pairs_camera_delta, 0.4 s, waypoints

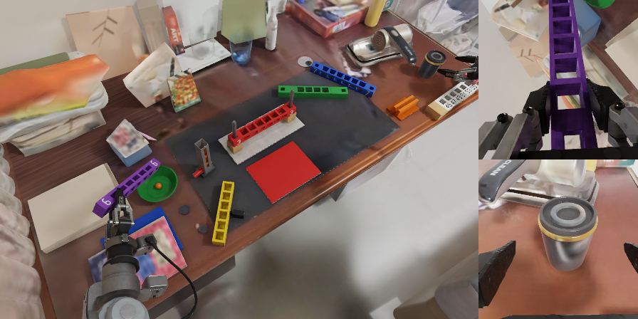R 703 -324 1050, -53 -40 74, 80 -52 30, 99. L -288 88 727, -31 -69 66, -49 71 51, 32. Camera 814, -1 -52 -86

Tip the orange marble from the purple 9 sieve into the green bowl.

R: position x=+0 y=+0 z=+0 grip=+1 | L: position x=+2 y=-14 z=-19 rotation rx=-0.5 ry=+0.8 rz=-0.2 grip=-32
